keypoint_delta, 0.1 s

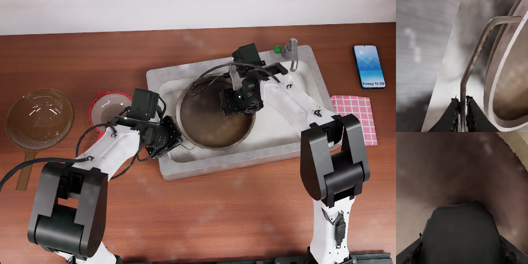R 91 852 421, -26 95 17, 94 21 26, 47. L -60 858 325, 49 85 21, 72 -53 44, 4. Camera 909, -1 93 38, 100 1 0

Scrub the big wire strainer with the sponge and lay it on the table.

R499490506544508520466489498 L500500500497503498503498502
